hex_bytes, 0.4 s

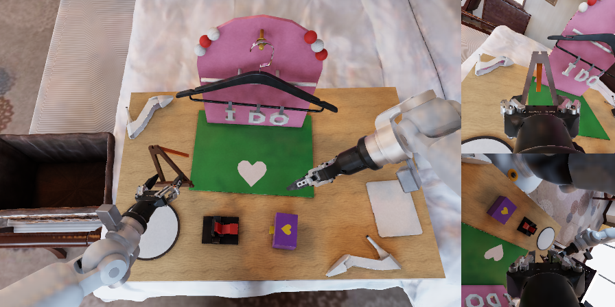R 126 701 234, -70 71 -12, -59 -65 -48, 30. L -193 856 322, 34 42 84, 89 -43 -14, 84. Camera 1077, -2 91 41, 100 2 0

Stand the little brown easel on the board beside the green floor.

80A7F6805811810801B0A82462498FAA28D09DE545
